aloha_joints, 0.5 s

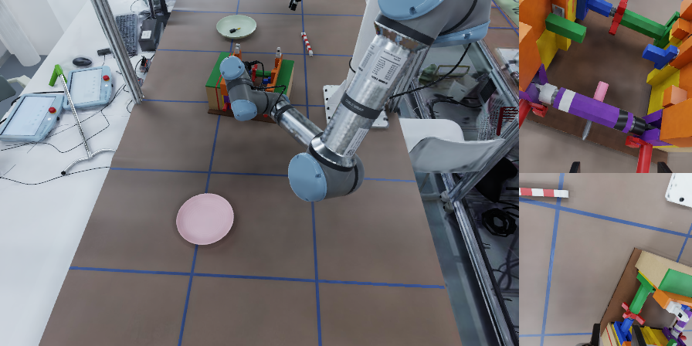R joints 27 -111 148 -63 98 -114, 290 -323 292, 28 31 -91, -18 95 26, 34. L joints -42 -121 -89 -124 -138 4, 449 129 123, -17 -43 -88, -96 -14 25, 76. Camera 377 1112 1026, 3 -58 -82, -100 -4 0
[-0.734, -2.113, -1.551, -2.169, -2.409, 0.074, 0.86, 0.472, -1.945, 2.576, -1.093, 1.704, -1.994, 0.39]

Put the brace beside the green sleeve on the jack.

[-0.734, -2.113, -1.551, -2.169, -2.409, 0.074, 0.86, 0.471, -2.110, 2.527, -0.847, 1.721, -1.790, 0.39]
